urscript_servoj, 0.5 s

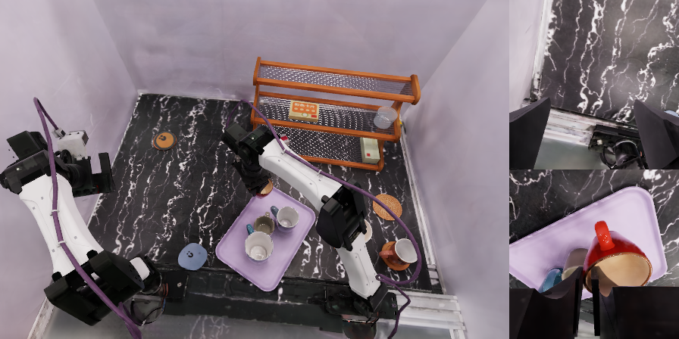R joints 50 127 122 -75 2 16, 281 29 125, 13 9 -99, 55 -83 0, 6. L joints 43 69 73 -66 14 24, 199 454 222, 49 13 -86, 27 -96 1, 89. Camera -93 7 893, 50 3 -86, 9 -100 1
servoj([0.8781, 2.2252, 2.1214, -1.3086, 0.0374, 0.2770]) # right
rq_move(239) # right
servoj([0.7503, 1.2021, 1.2678, -1.1530, 0.2523, 0.4105]) # left
rq_move(1) # left

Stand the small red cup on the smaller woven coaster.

servoj([0.7186, 2.1121, 1.9267, -1.2632, 0.0265, 0.2175]) # right
rq_move(255) # right
rq_move(0) # left
